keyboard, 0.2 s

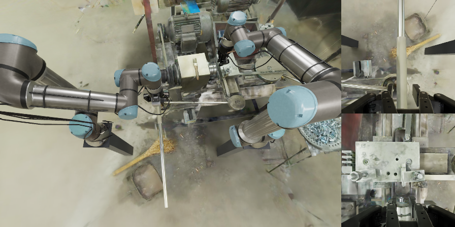R 289 867 649, 1 100 -1, 15 -1 -99, 26. L -90 892 400, -1 100 0, -100 -1 -8, 41. Camera 1846, -2 94 34, 100 2 0

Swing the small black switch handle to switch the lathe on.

R> f1 x1 L> x1
